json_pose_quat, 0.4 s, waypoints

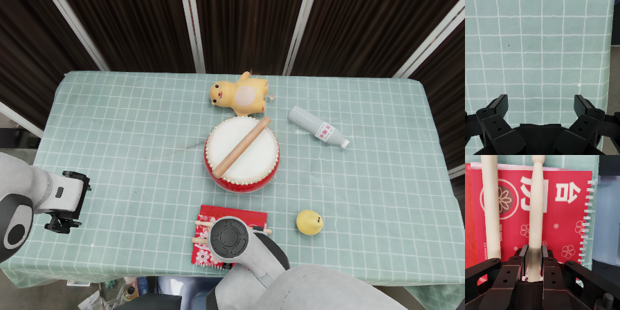R 272 2 35, -1 0 -100, -100 3 1, 15. L 330 402 153, 0 0 -100, -100 0 0, 84. Camera 248 -5 844, 35 3 -93, 9 -100 0
{"right": {"position": [0.272, 0.002, 0.035], "rotation": [0.003, 0.696, -0.718, -0.001], "gripper": 0.015}, "left": {"position": [0.330, 0.402, 0.153], "rotation": [0.001, 0.708, -0.706, 0.001], "gripper": 0.084}}

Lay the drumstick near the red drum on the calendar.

{"right": {"position": [0.277, -0.004, 0.052], "rotation": [0.002, 0.696, -0.718, 0.000], "gripper": 0.056}, "left": {"gripper": 0.085}}
